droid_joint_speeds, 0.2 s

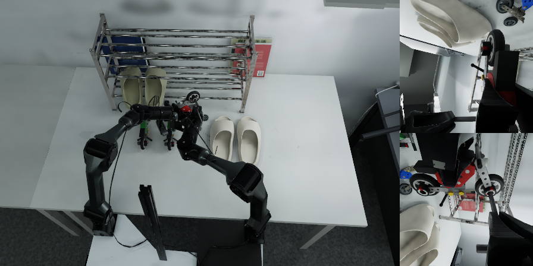R joints 54 100 -74 -85 58 18, 400 -58 268, 96 -14 -24, 23 -5 97, 8. L joints -17 114 -82 -84 46 -85, 442 -2 180, 34 -86 -38, 88 43 -19, 23. Camera -349 -123 1351, 51 4 -86, 6 -100 -1

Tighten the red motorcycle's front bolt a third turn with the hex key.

[-0.02, 0.07, -0.09, 0.00, -0.02, -0.02, 1.00, 0.00, 0.00, 0.00, 0.00, 0.00, 0.00, 1.00]
